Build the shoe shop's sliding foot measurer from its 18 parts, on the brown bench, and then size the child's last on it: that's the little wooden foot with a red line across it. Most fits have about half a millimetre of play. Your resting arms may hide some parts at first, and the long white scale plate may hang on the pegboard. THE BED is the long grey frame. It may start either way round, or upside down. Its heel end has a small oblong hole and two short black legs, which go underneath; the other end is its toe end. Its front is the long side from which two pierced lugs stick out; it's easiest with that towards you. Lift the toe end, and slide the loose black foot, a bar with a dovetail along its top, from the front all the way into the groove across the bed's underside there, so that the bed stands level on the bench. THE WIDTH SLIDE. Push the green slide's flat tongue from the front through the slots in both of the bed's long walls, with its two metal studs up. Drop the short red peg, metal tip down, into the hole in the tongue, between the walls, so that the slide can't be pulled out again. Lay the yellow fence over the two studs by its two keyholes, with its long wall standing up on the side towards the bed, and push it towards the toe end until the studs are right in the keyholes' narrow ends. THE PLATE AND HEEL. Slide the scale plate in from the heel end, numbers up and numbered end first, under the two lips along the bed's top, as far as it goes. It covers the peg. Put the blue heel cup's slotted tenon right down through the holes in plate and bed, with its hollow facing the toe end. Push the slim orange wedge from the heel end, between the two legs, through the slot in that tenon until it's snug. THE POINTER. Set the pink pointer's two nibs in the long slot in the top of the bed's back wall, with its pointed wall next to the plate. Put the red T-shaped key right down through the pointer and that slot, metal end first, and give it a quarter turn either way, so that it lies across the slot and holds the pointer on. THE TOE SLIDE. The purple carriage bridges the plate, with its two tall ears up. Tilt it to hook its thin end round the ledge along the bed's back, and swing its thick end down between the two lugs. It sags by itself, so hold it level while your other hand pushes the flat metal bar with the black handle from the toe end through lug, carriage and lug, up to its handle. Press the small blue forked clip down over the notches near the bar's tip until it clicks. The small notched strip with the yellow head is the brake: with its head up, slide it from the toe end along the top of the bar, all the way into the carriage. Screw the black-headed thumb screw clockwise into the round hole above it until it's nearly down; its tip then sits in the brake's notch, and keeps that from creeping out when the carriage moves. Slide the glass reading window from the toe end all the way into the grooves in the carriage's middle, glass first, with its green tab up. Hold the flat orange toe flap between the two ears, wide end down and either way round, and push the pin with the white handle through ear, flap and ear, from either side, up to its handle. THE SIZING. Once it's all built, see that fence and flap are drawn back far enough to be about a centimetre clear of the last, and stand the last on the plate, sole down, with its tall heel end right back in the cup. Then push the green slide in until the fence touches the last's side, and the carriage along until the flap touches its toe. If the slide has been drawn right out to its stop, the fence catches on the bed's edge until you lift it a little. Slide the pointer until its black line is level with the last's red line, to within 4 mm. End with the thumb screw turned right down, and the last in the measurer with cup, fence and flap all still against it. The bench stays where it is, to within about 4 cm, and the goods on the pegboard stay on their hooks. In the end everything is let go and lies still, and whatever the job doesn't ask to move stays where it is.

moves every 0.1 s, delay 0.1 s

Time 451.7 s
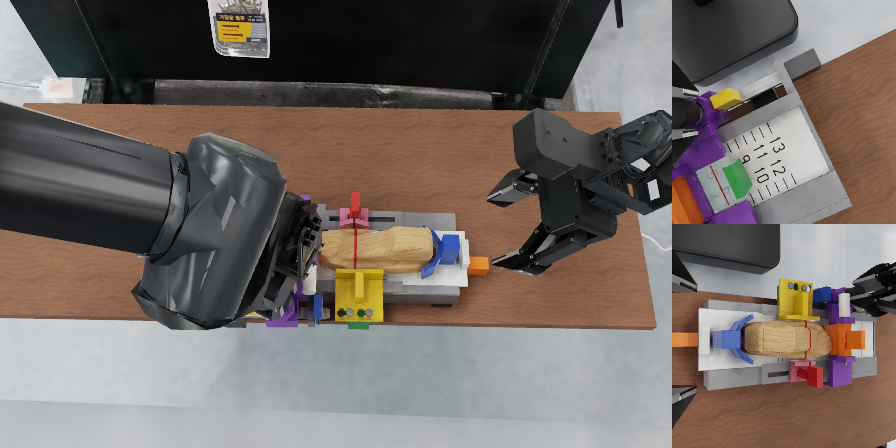C564 R539681331442581501501500600070e600608255 L480689316499600500548501588024e425578292

L503501498
L503501498
L503501498
L503501498
L503501498
L503501498
L503501499
L503501498
L503501498
L503501498
L503501498
L503501499
L502501499
L501501500
L501501500500501499514
L501501500501501499510
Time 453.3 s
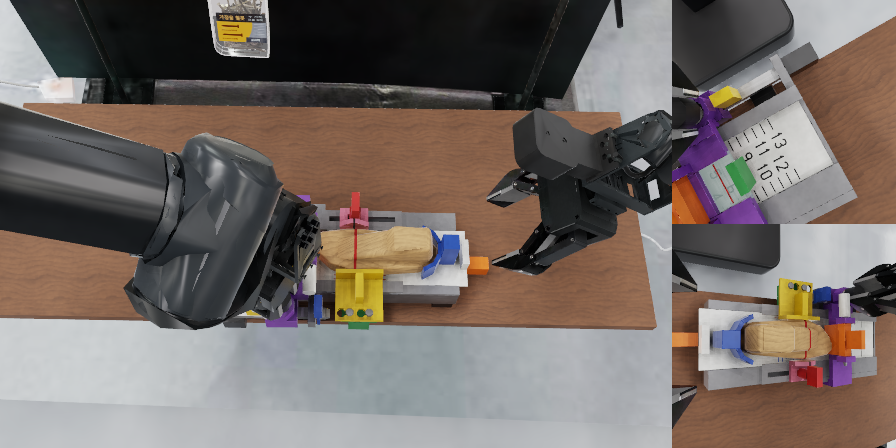C564 R539681331442581501501500600070e600608255 L480689316499600500551501586024e425577292

L501501499501501500508
hold
Le497503500
Le496503500
L501499499499482499500
